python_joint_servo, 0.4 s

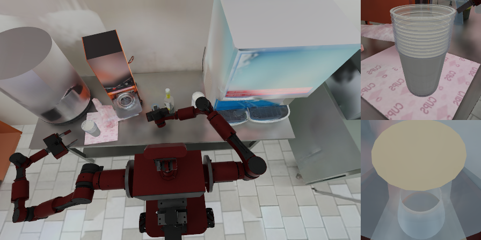R joints 0 119 -26 -61 47 63 98, 561 102 74, 76 20 -62, 25 -97 0, 43. L joints 105 30 -108 -76 -143 70 93, 344 655 149, 63 -75 -17, -77 -64 0, 92. Camera -167 -42 1278, 46 -3 -89, -7 -100 0
right.servo_j([0.007, 2.082, -0.453, -1.057, 0.813, 1.098, 1.716])
right.gripper.move(0.043)
left.servo_j([1.833, 0.520, -1.885, -1.323, -2.501, 1.226, 1.623])
left.gripper.move(0.092)

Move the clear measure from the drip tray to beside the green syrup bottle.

right.servo_j([0.010, 2.086, -0.459, -1.056, 0.817, 1.094, 1.719])
right.gripper.move(0.039)
